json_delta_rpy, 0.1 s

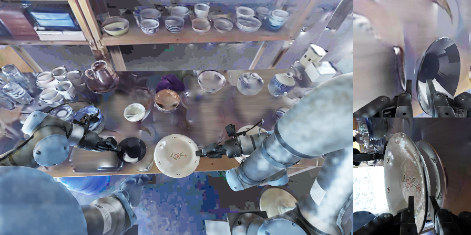R 302 -124 82, 0 91 -41, 0 -41 -91, 21. L 346 237 63, 2 -57 -82, 0 -82 57, 20. Camera 75 3 753, 52 -5 -85, -5 -100 3

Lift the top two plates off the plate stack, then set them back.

{"right": {"position": {"x": -2.0, "y": -18.6, "z": 11.1}, "rotation": {"roll": 0.2, "pitch": 0.2, "yaw": -1.2}}, "left": {"position": {"x": 1.9, "y": -1.8, "z": 22.1}, "rotation": {"roll": 0.8, "pitch": 0.1, "yaw": 0.0}, "grip": 0.24}}
